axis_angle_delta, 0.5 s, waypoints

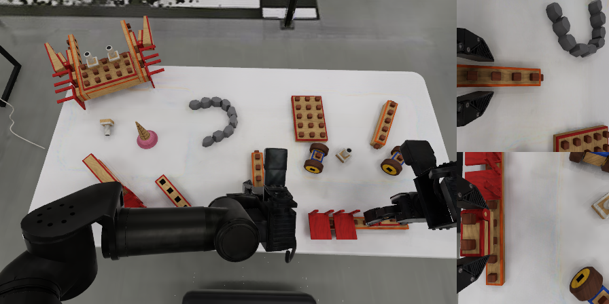R 324 -292 62, -3 1 -100, 3 -100 -2, 64. L 415 7 34, 52 7 -85, 4 -100 -5, 45. Camera 213 86 740, 39 1 -92, 2 -100 0

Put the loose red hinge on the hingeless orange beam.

right position: -0.2 0.0 -1.6; rotation: 0.70 0.11 0.71 0.8; gripper: 2.2
left position: -2.1 4.0 4.0; rotation: -0.34 0.57 0.75 10.8; gripper: 4.6
